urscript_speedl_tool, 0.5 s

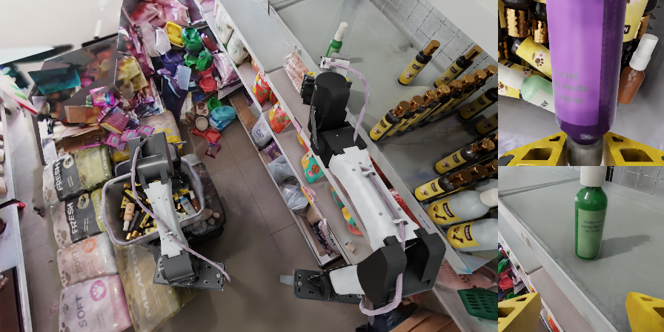R 208 499 463, 24 25 94, 97 -5 -24, 58. L -286 1028 313, -9 95 -30, 83 24 51, 20. Camera 524, 2 92 39, 100 -2 0

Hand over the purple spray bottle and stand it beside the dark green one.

speedl(in_tool([-0.092, -0.063, -0.046, 0.42, -0.04, -0.19]), a=5) # right
rq_move(97) # right
speedl(in_tool([-0.053, 0.031, -0.105, -0.24, -0.29, -0.08]), a=5) # left
rq_move(255) # left
